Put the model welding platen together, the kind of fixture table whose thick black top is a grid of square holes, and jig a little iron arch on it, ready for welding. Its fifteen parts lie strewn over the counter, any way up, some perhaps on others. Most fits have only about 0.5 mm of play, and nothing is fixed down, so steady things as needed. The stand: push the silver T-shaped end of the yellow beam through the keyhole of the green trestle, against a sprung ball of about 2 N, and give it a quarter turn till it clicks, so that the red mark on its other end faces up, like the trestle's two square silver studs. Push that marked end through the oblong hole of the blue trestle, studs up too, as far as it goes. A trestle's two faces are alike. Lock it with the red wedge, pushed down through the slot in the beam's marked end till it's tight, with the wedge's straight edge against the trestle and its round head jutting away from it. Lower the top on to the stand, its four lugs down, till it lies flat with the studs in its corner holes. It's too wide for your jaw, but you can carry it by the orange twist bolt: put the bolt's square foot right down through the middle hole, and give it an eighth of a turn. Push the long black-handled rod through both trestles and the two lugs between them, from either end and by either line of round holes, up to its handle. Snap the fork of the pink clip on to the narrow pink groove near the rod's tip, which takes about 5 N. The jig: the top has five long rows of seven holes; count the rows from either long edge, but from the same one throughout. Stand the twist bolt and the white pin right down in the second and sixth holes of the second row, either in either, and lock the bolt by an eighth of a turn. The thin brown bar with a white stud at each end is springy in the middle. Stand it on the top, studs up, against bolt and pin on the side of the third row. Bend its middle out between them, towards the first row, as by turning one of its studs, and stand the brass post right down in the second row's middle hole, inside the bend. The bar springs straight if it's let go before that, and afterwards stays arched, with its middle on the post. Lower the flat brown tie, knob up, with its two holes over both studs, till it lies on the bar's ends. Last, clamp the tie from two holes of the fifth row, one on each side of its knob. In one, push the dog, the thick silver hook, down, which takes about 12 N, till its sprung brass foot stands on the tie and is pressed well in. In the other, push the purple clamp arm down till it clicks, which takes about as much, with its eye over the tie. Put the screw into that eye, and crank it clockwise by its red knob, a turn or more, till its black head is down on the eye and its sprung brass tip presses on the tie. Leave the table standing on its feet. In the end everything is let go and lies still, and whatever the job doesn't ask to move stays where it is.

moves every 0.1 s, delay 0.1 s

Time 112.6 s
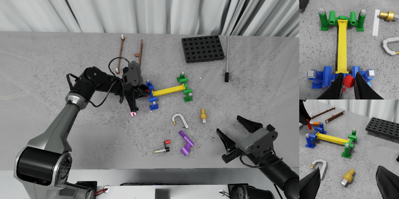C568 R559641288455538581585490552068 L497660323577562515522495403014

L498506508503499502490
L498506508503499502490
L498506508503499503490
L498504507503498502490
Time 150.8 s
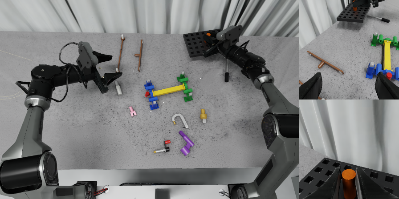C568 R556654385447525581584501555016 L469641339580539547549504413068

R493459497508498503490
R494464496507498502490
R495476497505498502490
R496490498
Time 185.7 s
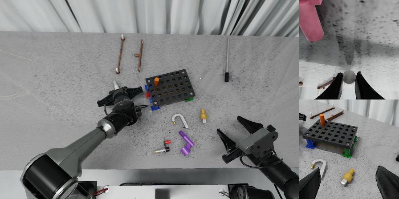C568 R559641288455538581585490552068 L466674329476578557409501459016

L490475515506483485490
L489477516507481484490
L490478516507480484490
L490478517507481484490
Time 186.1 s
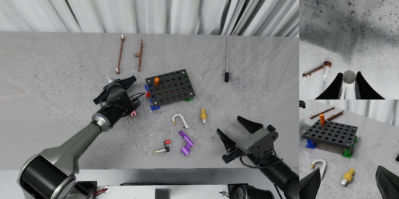C568 R559641288455538581585490552068 L462669333475580555420516442016

L491479517507481483490
L491479517507481483490
L491479517508481483490
L491478517508482483490
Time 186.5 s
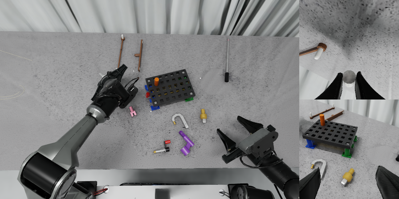C568 R559641288455538581585490552068 L457665337475582552439529426016

L491477517509482482490
L491476517509482482490
L492476517509482482490
L492475518510482482490
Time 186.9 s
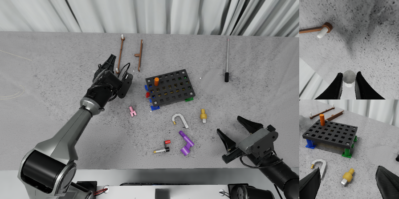C568 R559641288455538581585490552068 L452662341477583550462540416016

L492474518510483482490
L491473518511483482490
L491472518511483482490
L491471518512483482490
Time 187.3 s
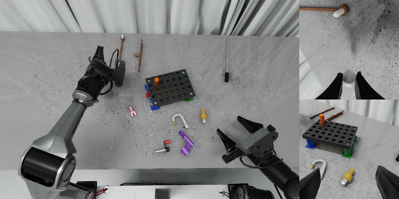C568 R559641288455538581585490552068 L447658345479584549488548413016

L491470518512483481490
L492469518513483481490
L500469519514485480490
L509470520514487480490
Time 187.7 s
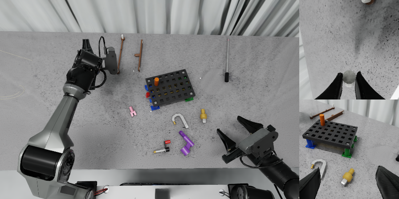C568 R559641288455538581585490552068 L443654348482585550515552416016

L527474520514491479490
L542476519513495479490
L546478517513498481490
L551477516513500481490
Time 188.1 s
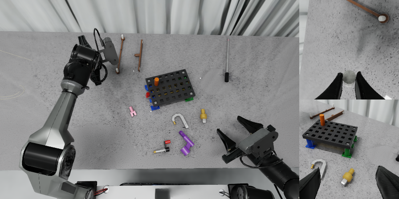C568 R559641288455538581585490552068 L449653351491585552534552421016

L554476515513500481490
L557474516514500480490
L546474515513501484490
L547473513513501483490
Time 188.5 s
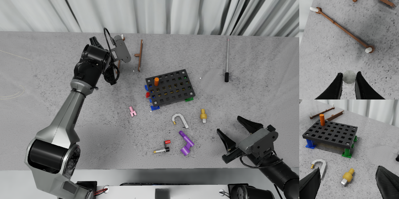C568 R559641288455538581585490552068 L462654351501585553543548423016

L550472512512501482490
L557470511513500479490
L548470511512501482490
L549469509512500481490
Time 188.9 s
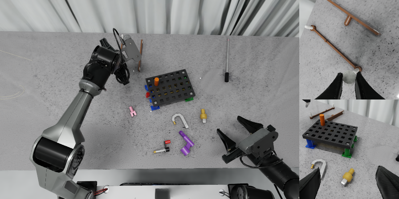C568 R559641288455538581585490552068 L474654351510583554550543425016

L551468508511500480490
L558467507511500477490
L548467507511501481490
L549466505511500480490
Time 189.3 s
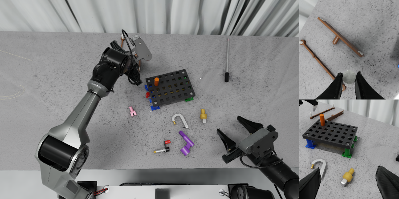C568 R559641288455538581585490552068 L485654350519582554556536426016

L551465503510500479490
L558463502509499476490
L549463503510500479490
L549462501509500479490
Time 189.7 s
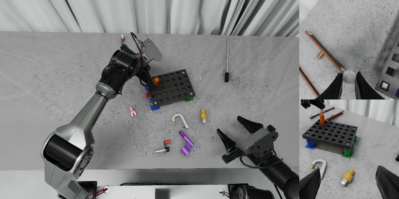C568 R559641288455538581585490552068 L497654348527580553562528427016

L551461499508500478490
L557460496507499475490
L548461499508500478490
L548460497507500478490
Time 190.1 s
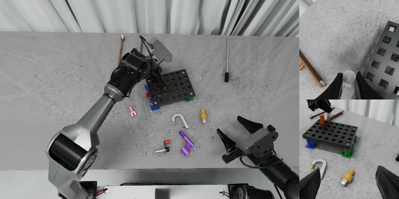C568 R559641288455538581585490552068 L508654344535578552567517428016

L548459496507499477490
L551459493506499476490
L549460491505500478490
L547465489504501479490
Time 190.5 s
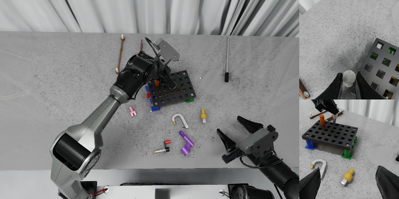C568 R559641288455538581585490552068 L515653344541575552570510430016

L543468489504501480490
L539470490505501481490
L534470492505501483490
L528473494505501485490
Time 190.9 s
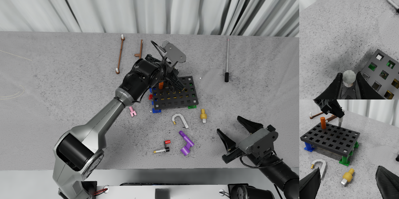C568 R559641288455538581585490552068 L522653341546572551571504430016

L524475495505501486490
L522477496505501487490
L521478496505501488490
L520477496505501488490
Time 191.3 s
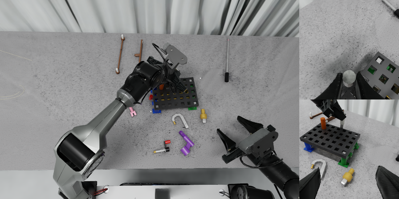C568 R559641288455538581585490552068 L523655341548571551572502430016

L520477496506501489490
L520476496506501489490
L519474496506501489490
L519472496506501489490
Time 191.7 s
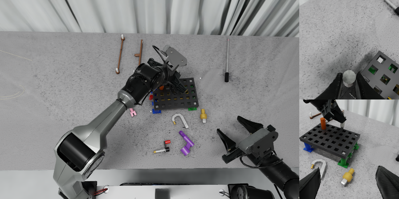C568 R559641288455538581585490552068 L523657341548571551572502430016

L518471497506501489490
L518469497506501489490
L518469497506501489490
L518469497506501489490
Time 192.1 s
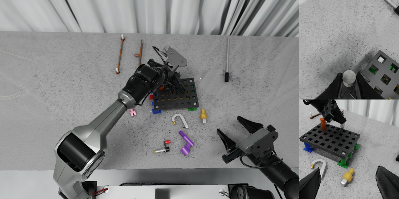C568 R559641288455538581585490552068 L524657341548571551572502430016

L516470498505501490490
L511474500505501492490
L505480502504500495490
L502486503504500497490
